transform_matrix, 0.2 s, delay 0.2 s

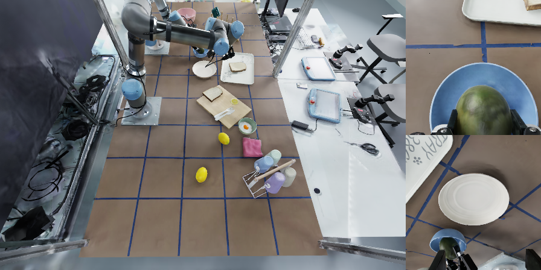R 502 -58 235, -34 47 -82, -81 -58 0, 88. L 395 251 72, 58 0 -82, 0 -100 0, 59. Camera 423 -1126 1010, 1 49 -87, 100 0 1
right matrix: 0.472 -0.815 -0.337 0.502 -0.665 -0.580 0.471 -0.058 -0.579 0.002 -0.816 0.235; gripper: 0.088
left matrix: 0.818 0.003 0.576 0.395 0.002 -1.000 0.002 0.251 0.576 0.000 -0.818 0.072; gripper: 0.059

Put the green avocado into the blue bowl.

right matrix: 0.471 -0.815 -0.338 0.502 -0.665 -0.580 0.471 -0.058 -0.579 0.003 -0.815 0.235
left matrix: 0.816 0.004 0.577 0.400 0.003 -1.000 0.003 0.250 0.578 0.000 -0.816 0.068; gripper: 0.019
